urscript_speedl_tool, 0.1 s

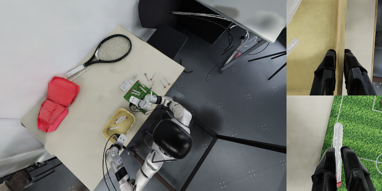R -66 859 147, -49 84 24, 43 -1 90, 10. L -140 830 -103, 24 83 50, 83 9 -54, 5. Camera 880, 0 97 24, 100 0 0

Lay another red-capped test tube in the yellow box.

speedl(in_tool([0.040, 0.003, -0.089, 0.00, 0.58, 0.03]), a=5) # right
rq_move(255) # right
speedl(in_tool([0.000, 0.000, 0.000, 0.00, 0.00, 0.00]), a=5) # left
rq_move(255) # left
